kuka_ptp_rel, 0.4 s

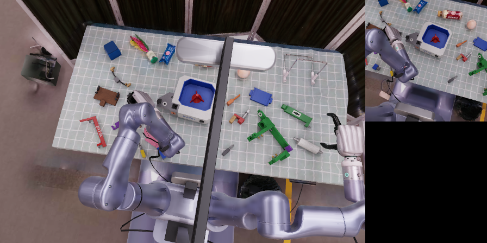R joints 8 -50 -3 -84 -89 91 20, 326 -475 271, 41 56 -72, 84 9 54, 102, tips -38 69 137, -45 158 138, -41 79 80, -55 82 68, -71 77 58. L joints -91 -107 -3 -87 -46 105 74, 366 285 107, -14 48 -86, 96 29 0, 21, tips 9 101 119, 30 115 147, 33 77 94, 46 80 80, 63 78 73. Camera 20 15 1177, 28 4 -96, 14 -99 0

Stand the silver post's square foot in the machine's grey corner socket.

R: PTP_REL {A1 0.66, A2 -0.80, A3 0.00, A4 -3.59, A5 -4.75, A6 3.21, A7 -1.62}
R: GRIP(38.3)
R: SET_thumb({thumb_x 7.0, thumb_y 21.8, thumb_z -18.7})
R: SET_index({index_x -2.4, index_y -35.4, index_z 0.3})
L: PTP_REL {A1 -1.87, A2 6.10, A3 -2.34, A4 -7.31, A5 -1.97, A6 2.23, A7 0.06}
L: GRIP(0.0)
